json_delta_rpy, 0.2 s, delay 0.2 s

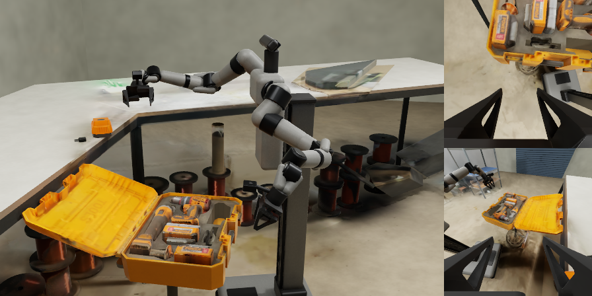R 581 -92 1187, -10 91 -41, 99 11 0, 89. L 197 620 978, 53 -10 -85, -18 -98 0, 64. Base. Camera 471 1972 1728, -11 -93 -34, -99 12 0

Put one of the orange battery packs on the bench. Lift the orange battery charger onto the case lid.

{"base": {"forward": 9.6, "left": -3.5, "turn_left": -0.3}}
